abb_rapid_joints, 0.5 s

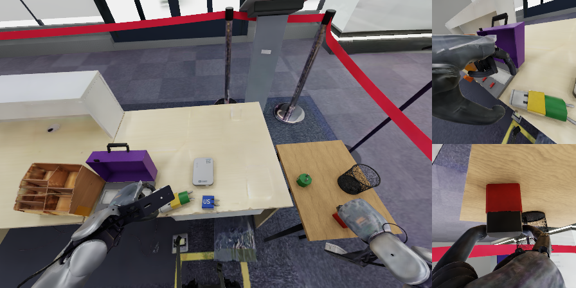R joints -20 -67 68 -97 72 13 25, 321 -465 68, 36 -69 -63, 90 43 5, 44, tips 73 91 130, 62 147 131, 38 110 68, 21 117 74, -1 120 70. L joints -11 14 -28 -98 -35 -21 39, 387 188 101, 7 -34 -94, -94 -32 5, 66, tips 54 -71 138, 46 -161 139, 17 -116 74, -1 -125 83, -22 -128 77. Camera 227 -33 638, 58 1 -82, -3 -100 -3
T_ROB_R: MoveAbsJ [-19.7,-67.3,67.9,-97.2,72.3,12.7,24.6], vmax, fine, tool0;
T_ROB_R: g_MoveTo 43.6;
T_ROB_R: Set_thumb [72.5,91.0,130.3];
T_ROB_R: Set_index [61.6,146.7,131.4];
T_ROB_R: Set_middle [37.6,110.3,68.4];
T_ROB_R: Set_ring [20.7,116.8,74.2];
T_ROB_R: Set_little [-0.8,120.1,69.9];
T_ROB_L: MoveAbsJ [-10.8,13.6,-28.4,-97.6,-35.4,-21.2,38.6], vmax, fine, tool0;
T_ROB_L: g_MoveTo 66.0;
T_ROB_L: Set_thumb [54.2,-71.2,138.0];
T_ROB_L: Set_index [45.8,-161.3,139.2];
T_ROB_L: Set_middle [16.9,-115.5,74.4];
T_ROB_L: Set_ring [-0.7,-124.6,83.5];
T_ROB_L: Set_little [-22.3,-128.0,77.3];

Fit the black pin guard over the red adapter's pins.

T_ROB_R: MoveAbsJ [-19.7,-67.2,68.0,-97.2,72.5,12.7,24.6], vmax, fine, tool0;
T_ROB_R: g_MoveTo 30.1;
T_ROB_R: Set_thumb [72.5,90.4,130.5];
T_ROB_R: Set_index [61.5,146.4,131.4];
T_ROB_L: MoveAbsJ [-8.0,8.0,-24.5,-95.9,-46.5,-24.2,36.0], vmax, fine, tool0;
T_ROB_L: g_MoveTo 70.2;
T_ROB_L: Set_thumb [54.2,-71.6,138.0];
T_ROB_L: Set_index [45.7,-160.5,139.2];
T_ROB_L: Set_middle [16.9,-115.6,74.3];
